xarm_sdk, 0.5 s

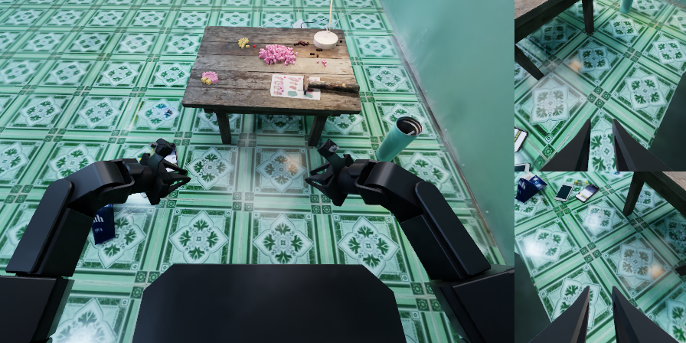R 486 -108 72, 43 60 -67, 82 -58 0, 22. L 487 209 73, 43 -61 -66, -82 -58 0, 22. Base. Camera 217 24 570, 50 1 -87, 0 -100 0
right.set_servo_cartesian([486.0, -108.3, 72.3, 179.7, -48.0, 54.9])
right.set_gripper_position(187)
left.set_servo_cartesian([487.0, 209.0, 73.4, 179.9, -48.5, -54.8])
left.set_gripper_position(184)
base.move(0.0, 0.0, 0.0)

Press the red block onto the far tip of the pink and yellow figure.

right.set_gripper_position(181)
left.set_servo_cartesian([487.0, 208.9, 73.3, 179.8, -48.5, -54.7])
left.set_gripper_position(181)
base.move(25.0, 1.0, 0.6)
